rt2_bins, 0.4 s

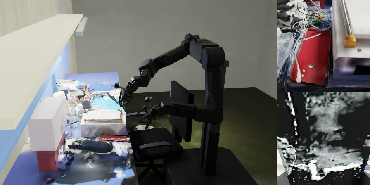R 555 77 175, 57 3 -82, 7 -100 1, 72. L 448 229 135, 94 0 -35, -1 -100 -2, 99. Camera 614 1724 848, -10 -93 -34, -99 11 0

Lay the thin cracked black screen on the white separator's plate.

0 129 137 125 130 108 129 90 128 128 128 128 128 128 2
